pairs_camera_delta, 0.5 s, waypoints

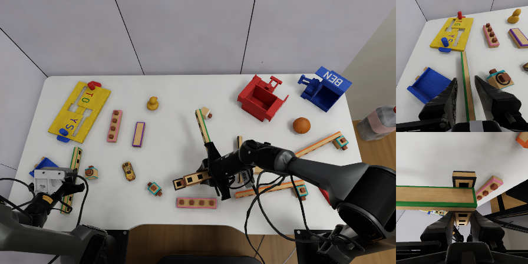R 16 134 765, -55 37 75, 29 92 -25, 31. L -430 136 837, 2 -45 89, 100 0 -3, 39. Camera 854, -4 -40 -92

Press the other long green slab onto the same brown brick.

R: position x=-7 y=+24 z=+34 rotation rx=-10.9 ry=+12.9 rz=+10.3 grip=-31 | L: position x=+0 y=+0 z=+0 grip=+1
